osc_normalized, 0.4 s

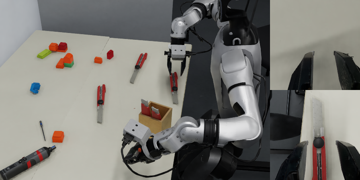R 179 -103 95, -5 35 -94, 99 16 0, 33. L 259 322 75, 71 -18 -68, -24 -97 1, 23. Camera 87 1010 819, 17 -79 -59, -98 -21 0

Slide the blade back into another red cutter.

[0.012, -0.039, -0.066, -0.160, -0.012, 0.017, 0.23, 0.000, 0.000, 0.000, 0.000, 0.000, 0.000, 0.41]
